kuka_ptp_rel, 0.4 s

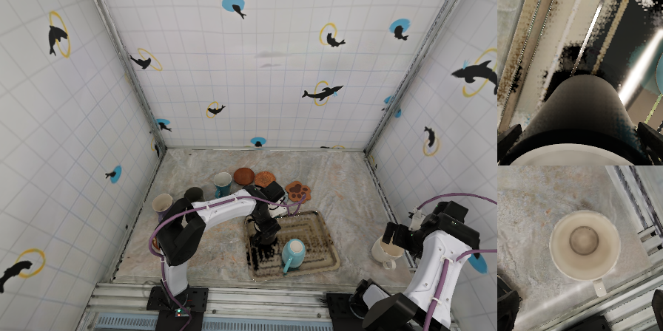R joints -42 57 58 -74 -5 -14, 149 -425 176, 26 -14 -95, -48 -88 -1, 96. L joints -50 107 78 -48 5 8, 250 -2 76, 8 -23 -97, -84 -54 5, 81. Camera -124 46 864, 66 3 -75, 4 -100 -1

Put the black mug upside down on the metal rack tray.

R: PTP_REL {A1 -0.13, A2 -0.19, A3 -0.03, A4 -0.05, A5 -0.04, A6 -0.17}
L: PTP_REL {A1 0.00, A2 0.35, A3 0.67, A4 -0.66, A5 -1.52, A6 0.32}
L: GRIP(40.2)
